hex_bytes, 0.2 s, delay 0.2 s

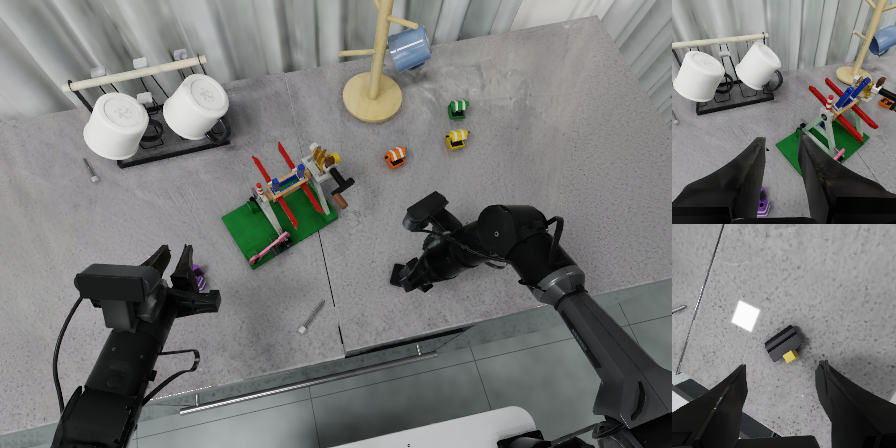R 131 693 219, -39 92 4, 75 29 59, 53. L -220 546 189, 6 41 91, 100 0 -6, 24. Camera 759, -1 92 40, 100 1 0

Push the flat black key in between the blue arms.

8028077E983A8099787558008008008037F8800BEA
